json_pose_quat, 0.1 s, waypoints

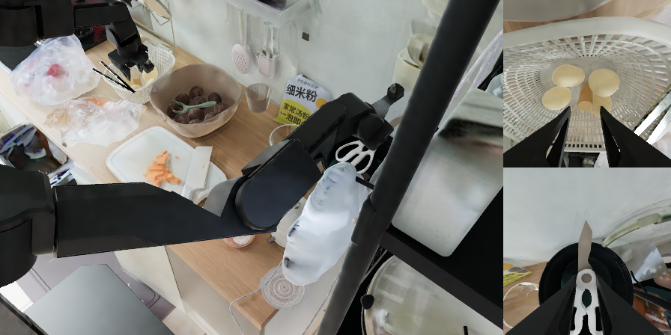R 719 -382 202, 61 -15 -78, -24 -97 0, 30. L 567 364 74, 7 9 -99, -100 0 -7, 45. Camera 13 -628 940, 47 42 -78, 67 -74 0
{"right": {"position": [0.719, -0.382, 0.202], "rotation": [0.042, 0.937, -0.113, 0.329], "gripper": 0.030}, "left": {"position": [0.567, 0.364, 0.074], "rotation": [0.058, -0.706, 0.706, 0.008], "gripper": 0.045}}

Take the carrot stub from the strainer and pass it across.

{"right": {"position": [0.720, -0.382, 0.166], "rotation": [0.040, 0.937, -0.109, 0.329], "gripper": 0.012}, "left": {"position": [0.567, 0.366, 0.066], "rotation": [0.059, -0.705, 0.706, 0.009], "gripper": 0.046}}
